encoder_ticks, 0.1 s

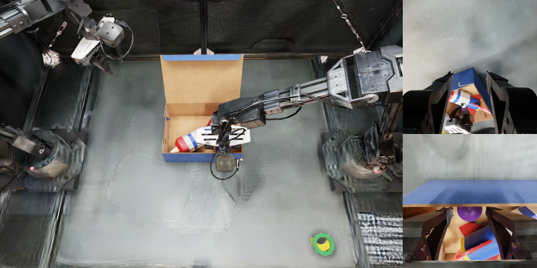R joints -5 21 13 -1 54 -94, 46 -57 29, 2 1 -100, 0 100 1, 47. L joints 59 -11 23 -20 76 88, 226 255 202, -14 -31 -94, 90 -43 0, 42. Camera -295 -15 828, 43 2 -90, 1 -100 -2
1989,2289,2198,2031,2659,973,47,2724,1920,2306,1821,2915,3050,42

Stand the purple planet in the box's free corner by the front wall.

1989,2282,2191,2031,2673,973,43,2724,1920,2306,1821,2915,3050,41
